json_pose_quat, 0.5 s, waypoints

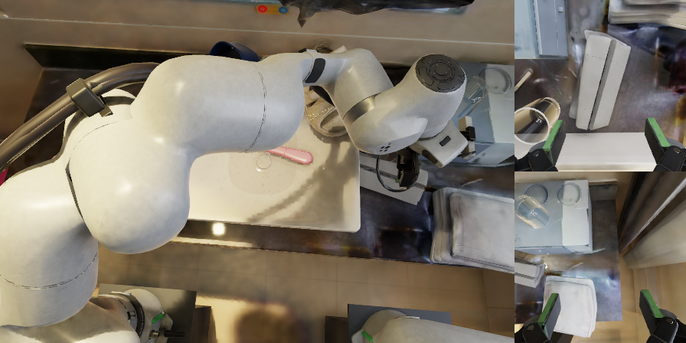R 350 -650 398, 49 1 -87, 0 -100 -2, 91. L 392 -288 169, 0 -17 -98, -100 -1 0, 91. Camera 70 -3 946, 33 4 -94, 8 -100 -2
{"right": {"position": [0.350, -0.650, 0.398], "rotation": [0.007, -0.968, 0.004, -0.251], "gripper": 0.091}, "left": {"position": [0.392, -0.288, 0.169], "rotation": [0.062, 0.709, -0.700, 0.061], "gripper": 0.091}}

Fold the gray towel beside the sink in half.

{"left": {"position": [0.393, -0.290, 0.168]}}
